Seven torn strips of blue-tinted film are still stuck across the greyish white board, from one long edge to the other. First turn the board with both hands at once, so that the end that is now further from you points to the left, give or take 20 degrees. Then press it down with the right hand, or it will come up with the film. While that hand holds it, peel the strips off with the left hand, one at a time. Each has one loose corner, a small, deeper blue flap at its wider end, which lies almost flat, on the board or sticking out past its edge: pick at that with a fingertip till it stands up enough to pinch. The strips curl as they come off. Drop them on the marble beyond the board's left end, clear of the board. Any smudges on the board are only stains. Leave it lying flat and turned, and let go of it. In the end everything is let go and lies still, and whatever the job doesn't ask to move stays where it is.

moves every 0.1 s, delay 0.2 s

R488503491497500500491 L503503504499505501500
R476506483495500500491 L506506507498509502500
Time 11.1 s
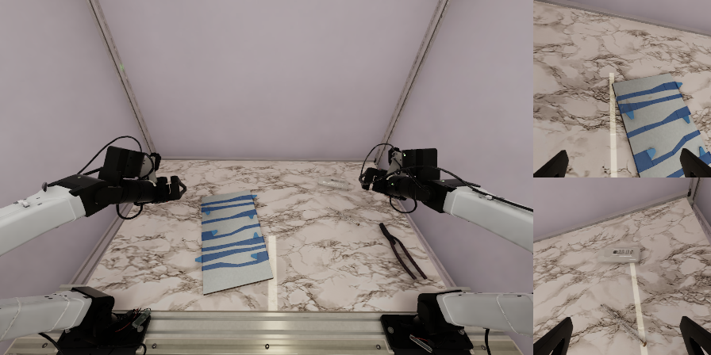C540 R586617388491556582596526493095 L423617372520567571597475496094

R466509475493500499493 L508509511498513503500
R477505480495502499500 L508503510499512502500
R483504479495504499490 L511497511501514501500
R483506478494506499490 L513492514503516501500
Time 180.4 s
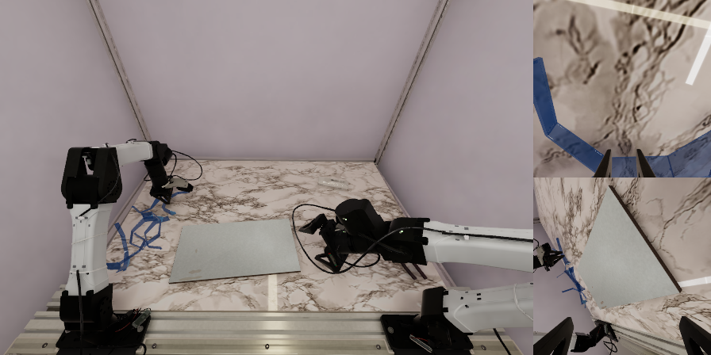C540 R528636339441569541552572453094 L396662402499600499518499402021

L487500503
L485500502
L485500502
L488500501
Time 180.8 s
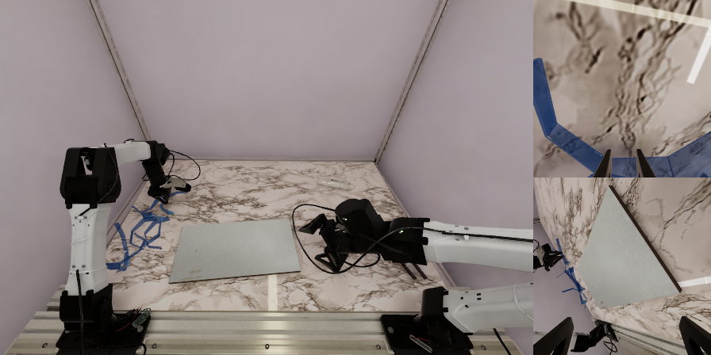C540 R528636339441569541551572453094 L394662402499600500517500401021

L491500500
L494501499
L495501498
L495501498
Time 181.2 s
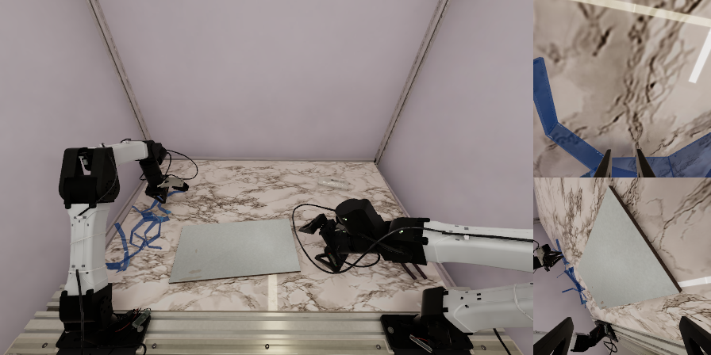C540 R528636339441569541551572453094 L392662403499600500517500401021

L495501498
L496500498
L498500498
hold
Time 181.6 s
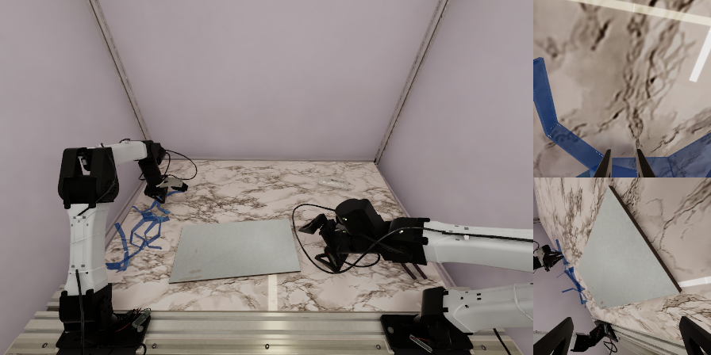C540 R528636339441569541552572453094 L391662403499600500516500401021

hold
L501500498
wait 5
L505488498
L509475498
L512460494503499500511
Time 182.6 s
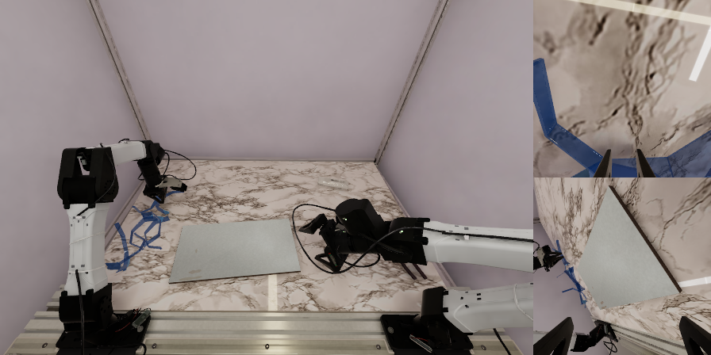C540 R528636339441569541552572453094 L390662402499600500515500401021

L513446494507499500511
L515434487512499500539
L514426480516499500532
L513426473518498499540
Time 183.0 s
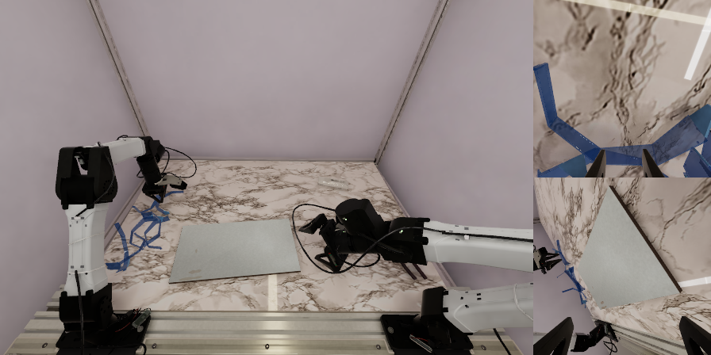C540 R528636339441569541552572453094 L392655400499600499515500401037

L512429473519498499533
L509452485514498499525
L507474495509498499508
L505493502504498499500
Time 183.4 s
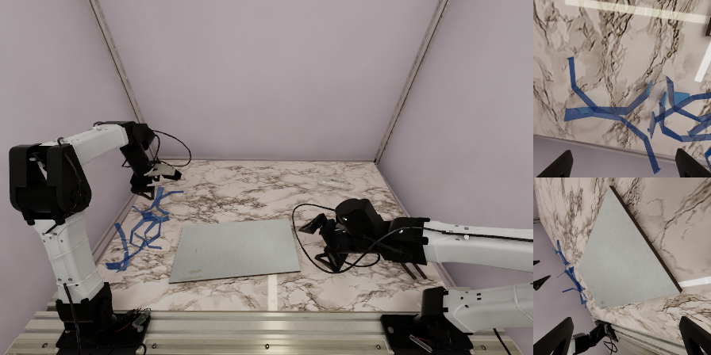C540 R528636339441569541551572453094 L395633391499599515514515402090

L504502502
L504502502
L504502503
L504500504
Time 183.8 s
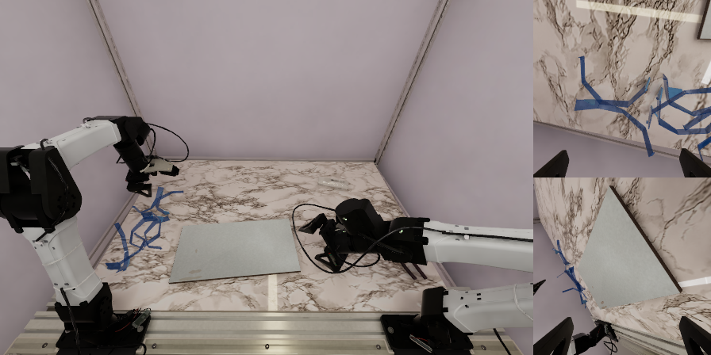C540 R528636339441569541551572453094 L396629390499598519515519403094

L503498505
L501499504
L500499502
hold
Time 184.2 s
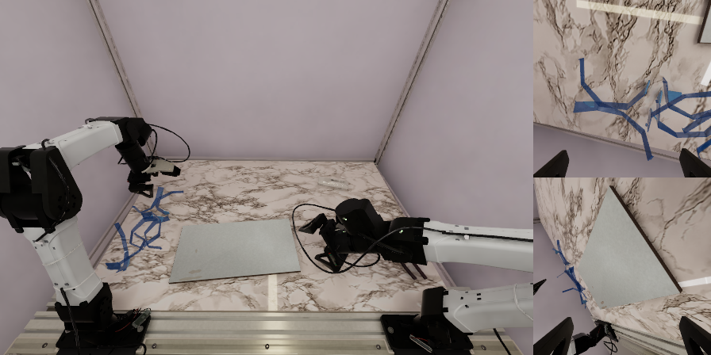C540 R528636339441569541551572453094 L397629391499598519516519403094

hold
hold
hold
hold
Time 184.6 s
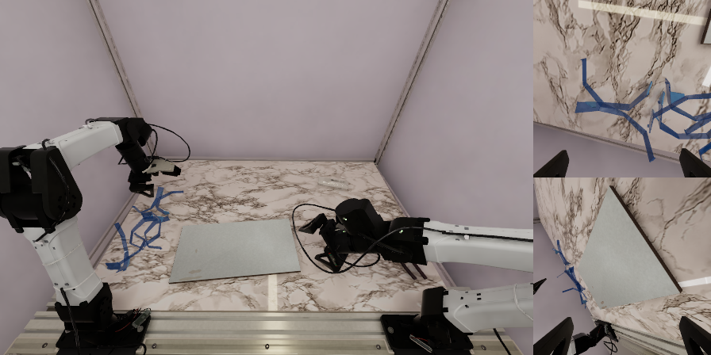C540 R528636339441569541551572453094 L397630391499598520516520403094

hold
hold
hold
hold
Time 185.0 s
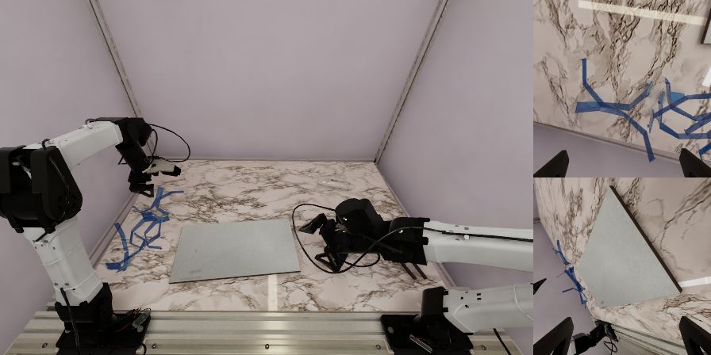C540 R528636339441569541551572453094 L397630391499598520516520403094

hold
hold
hold
hold
